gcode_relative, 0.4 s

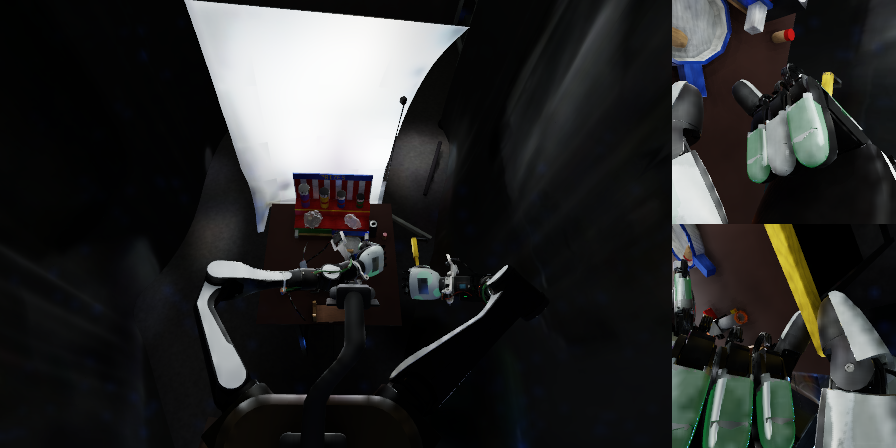R 343 -295 61, -12 1 -99, -6 -100 -1, 10, tips 47 89 64, 47 55 69, 21 76 6, 35 74 -11, 48 72 -25. L 448 -103 59, 33 11 -94, 32 -95 0, 27, tips 31 -97 73, 31 -43 75, 20 -73 13, 36 -71 1, 49 -73 -16. Camera -101 -20 1123, 54 0 -84, 0 -100 1

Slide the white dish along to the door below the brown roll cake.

T1 G91 G1 X0.0 Y0.0 Z0.0 A0.0 B0.0 C0.0 S0.0
T2 G91 G1 X-3.4 Y-0.6 Z-0.5 A-0.4 B0.8 C1.0 S35.7
T2 M100 (thumb) -0.1 -1.0 0.2
T2 M100 (index) 0.0 1.0 0.3
